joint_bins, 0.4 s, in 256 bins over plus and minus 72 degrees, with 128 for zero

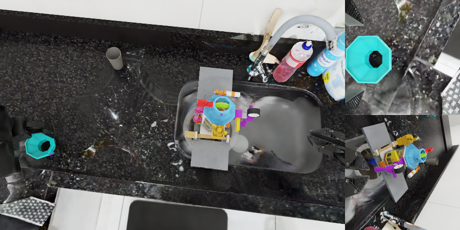R joints 30 -45 -28 -116 -21 17 65, 359 -310 210, 42 71 -57, 86 -50 1, 10. L joints 49 94 19 -93 -42 -44 -36, 281 492 84, 2 0 -100, -44 90 -1, 102. Camera 160 48 884, 31 4 -95, 12 -99 0

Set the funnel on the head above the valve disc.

128 128 128 128 128 128 128 24 136 135 127 129 129 136 136 254
